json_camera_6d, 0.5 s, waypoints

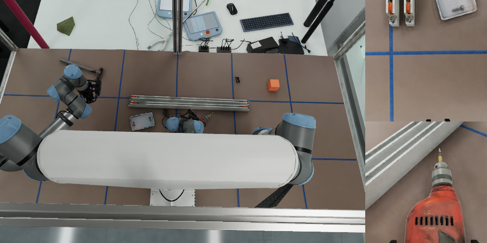R 61 21 1651, 38 3 93, 62 73 -27, 87. L -548 -134 1541, -2 37 93, -3 93 -37, 21. Camera 1598, 2 -36 -93
{"right": {"position": [0.061, 0.021, 1.651], "rotation": [0.687, -0.678, -0.260, 0.621, 0.734, -0.273], "gripper": 0.087}, "left": {"position": [-0.548, -0.134, 1.541], "rotation": [0.999, 0.033, 0.005, -0.029, 0.929, -0.368], "gripper": 0.021}}

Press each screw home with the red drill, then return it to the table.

{"right": {"position": [0.062, 0.028, 1.671], "rotation": [0.687, -0.678, -0.261, 0.621, 0.734, -0.275], "gripper": 0.087}, "left": {"position": [-0.548, -0.134, 1.541], "rotation": [0.999, 0.033, 0.004, -0.030, 0.929, -0.369], "gripper": 0.020}}
